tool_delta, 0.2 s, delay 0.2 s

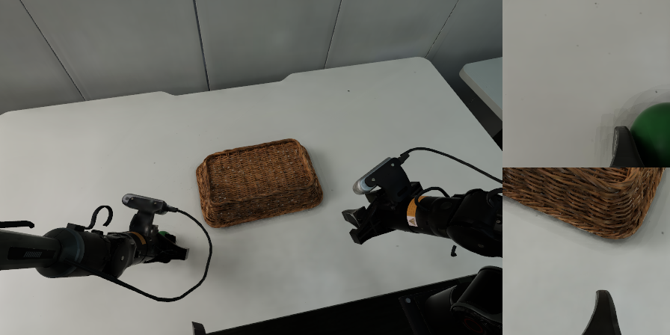R 214 530 248, -33 82 47, 81 0 58, 57. L -198 636 212, 9 92 39, 97 0 -22, 44. Camera 663, 0 84 54, 100 0 0

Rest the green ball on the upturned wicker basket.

R500500500500500500501 L502501503500500501492
